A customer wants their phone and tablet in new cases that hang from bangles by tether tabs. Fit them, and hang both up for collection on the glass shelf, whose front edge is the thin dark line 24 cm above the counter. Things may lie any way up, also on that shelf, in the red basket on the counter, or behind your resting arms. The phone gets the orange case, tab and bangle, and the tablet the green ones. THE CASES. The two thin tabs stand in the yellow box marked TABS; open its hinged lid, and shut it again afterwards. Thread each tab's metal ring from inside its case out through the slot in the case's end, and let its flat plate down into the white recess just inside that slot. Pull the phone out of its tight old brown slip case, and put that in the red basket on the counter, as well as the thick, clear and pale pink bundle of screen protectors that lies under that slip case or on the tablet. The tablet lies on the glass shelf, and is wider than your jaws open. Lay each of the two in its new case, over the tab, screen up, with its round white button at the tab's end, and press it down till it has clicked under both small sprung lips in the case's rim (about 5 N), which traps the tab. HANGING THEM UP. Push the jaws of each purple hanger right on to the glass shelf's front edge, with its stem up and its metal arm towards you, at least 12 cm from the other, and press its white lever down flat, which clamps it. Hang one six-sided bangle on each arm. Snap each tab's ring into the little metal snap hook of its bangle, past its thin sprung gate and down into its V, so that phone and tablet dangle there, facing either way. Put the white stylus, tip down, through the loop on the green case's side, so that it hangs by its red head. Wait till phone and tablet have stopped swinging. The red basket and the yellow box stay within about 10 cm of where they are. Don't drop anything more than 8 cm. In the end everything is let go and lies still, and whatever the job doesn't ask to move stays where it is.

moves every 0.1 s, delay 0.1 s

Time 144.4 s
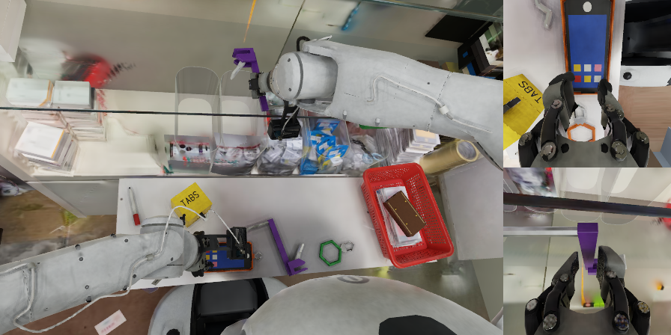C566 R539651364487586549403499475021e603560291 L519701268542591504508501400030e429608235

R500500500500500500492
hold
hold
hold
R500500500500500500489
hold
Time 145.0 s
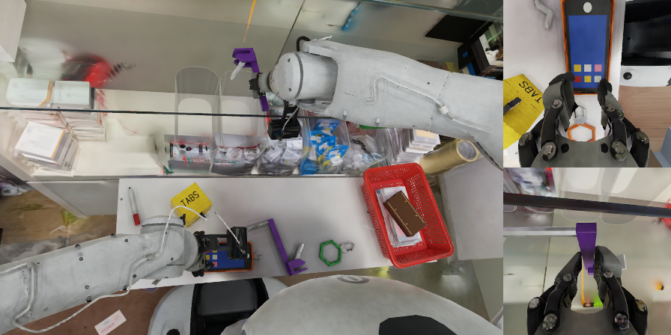C566 R539651364487586549403499475016e603560291 L520700268542591504508501400030e429608235

hold
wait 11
R499494499 L497498500496497498500
R499488497500501501490 L495496500493493497500
R496483490499504505490 L489494503491489497500
R492481485498506508490 L488493503488488495500
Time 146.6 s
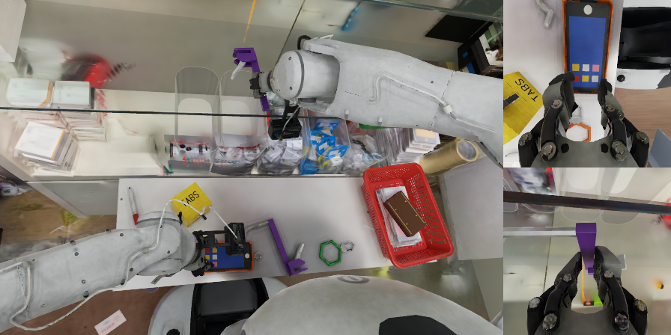C566 R538648362486586548402496478016e606559291 L519699267546589499517490402030e428606234

R488484476497509511490 L487493505487487495500
R486485471496511514490 L486493505488487496500
R485488467495511515490 L486493504488487496506
R486489467495511515490e515495499 L486493503487487495506
R485489466495511515490e511492497 L486493504487487495505
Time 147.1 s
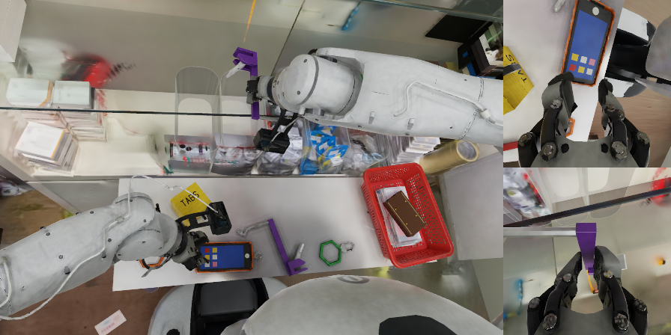C566 R532642349475585546404471500016e615558291 L514694268555582489536464414035e426603232

R487486469497511513490 L486493504488487495500
R488487470496510514490 L486493504488487496500
R487489469494508516490 L486493503487487496500
R491490472492505516490 L487493504487487495500
R493490473491503516490e524504499 L486493505487487494500
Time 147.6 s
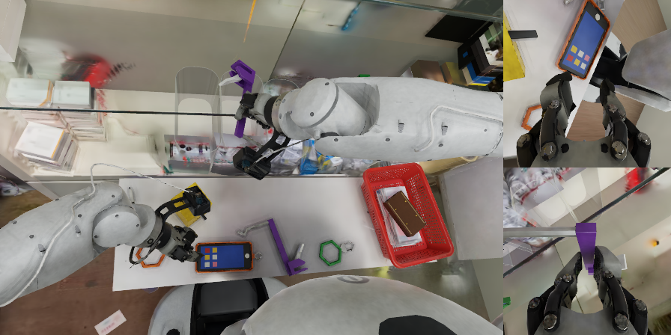C566 R525636334460580545416448518016e623559290 L509689270566573484549441436036e425600230

R494490475491502517490 L485493508488488493500
R495490475491502517490 L484492512489489492500
R496492479488502514490 L484492516490489490500
R497494484487502511490 L484492518491489489500e502508500
R498494492485503508490 L485492519490489488500e503511501
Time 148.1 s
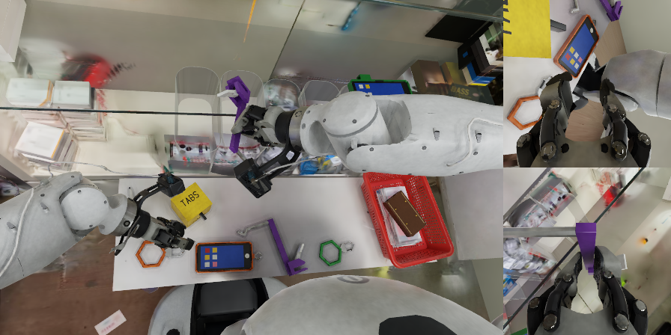C566 R523632324441574534434432533016e633563290 L503684276581557484548421460036e425600230

R499496495482502505490 L486492518490489488500
R499495500482503504490 L485493517490490488500
R499495502482503504490e503514503 L485493517490490488500
R498496500481503504490e502515504 L483493517491489489500
R498496501481503504490 L482492516492488489500
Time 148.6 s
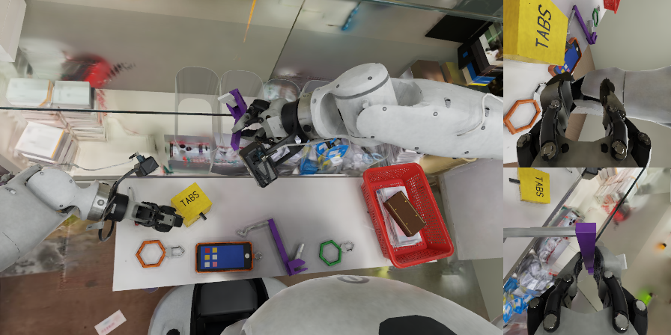C566 R522631322436576511441443557016e636567290 L497677286594534492533407485036e427604231

R498497501483504505490 L476490515495487491500
R498497501483505505490 L472487515497485493500
R500499500489503503490 L479492509498490496500
R499499502492505504490 L479492507500490497500e498499487
R498499499488506505490 L474487511501487495500e497497484
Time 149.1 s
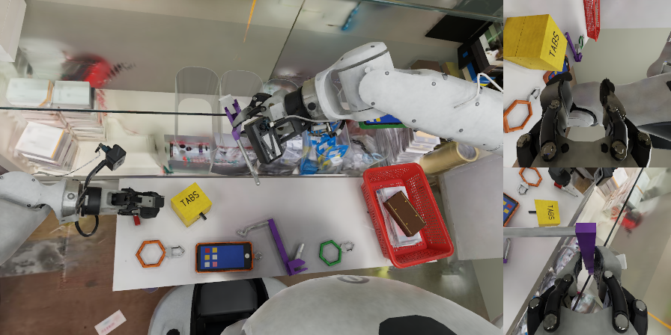C566 R522631322430572497450454574016e637572291 L488671293597521511522403495036e426604229

R499500501490505504490 L475490509500488496500
R499500502491506505490 L476491507500489496500
R498499500488508506490 L473486511500486495500
R499500500490506504490 L476490508500488497500
R499501501491506504490 L477490508500489497500
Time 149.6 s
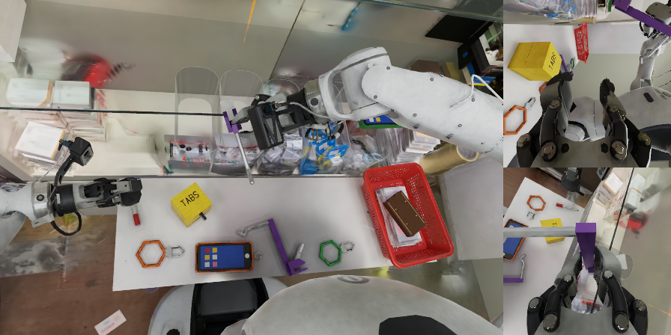C566 R521631322424564492462466586016e639576291 L475664300594513533514401499036e424601224

R499500501488507506490 L474486511500487495500
R500501500490506504490 L476489509500489496500
R499500501490506504490 L476490508500488496500e499497488
R498499500489506505490 L475488509500487496500e499497487
R499500501491506505490 L477490507500489496500
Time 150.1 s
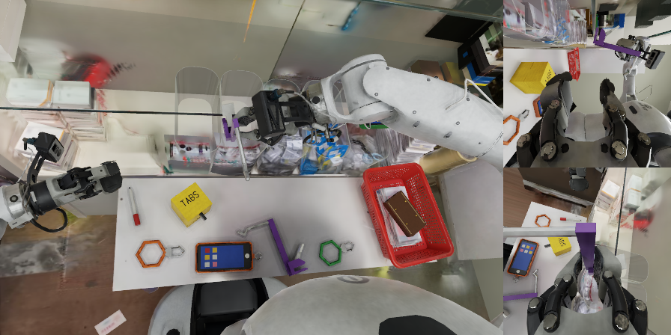C566 R521632322417555489475481595016e640580291 L464656307585504553505400500036e423599220

R499500501491506505490 L482492506500491497500
R499499500490506505490 L484493505500492498500
R499500499491505504490 L486493504500493498500
R499499499494503503490 L491497502500496499500
R498499503494503503490 L496500500
